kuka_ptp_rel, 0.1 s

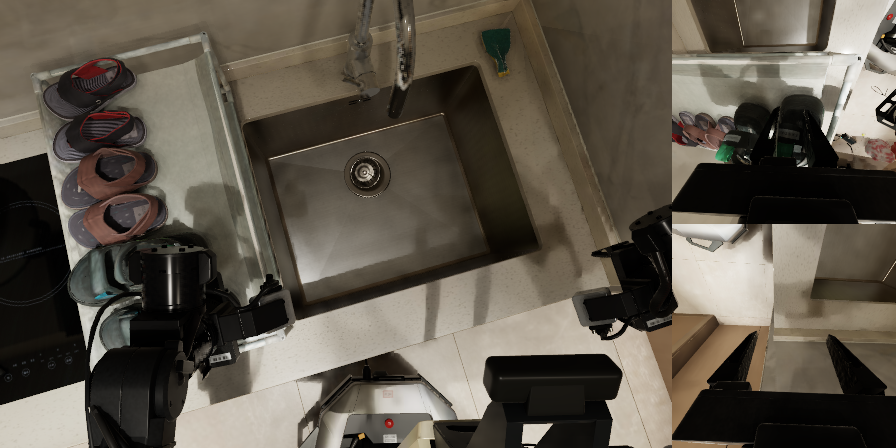R joints 34 85 -93 70 -17 -76, 294 -233 399, 5 -1 -100, 96 28 5, 87. L joints -1 68 -86 66 -3 78, 277 323 445, 22 -7 -97, -96 -20 -20, 27. Camera 295 194 1054, 14 -3 -99, -2 -100 3

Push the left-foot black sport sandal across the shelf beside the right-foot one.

R: GRIP(87.6)
L: PTP_REL {A1 2.53, A2 -0.10, A3 0.17, A4 0.09, A5 -1.78, A6 1.99}
L: GRIP(25.7)
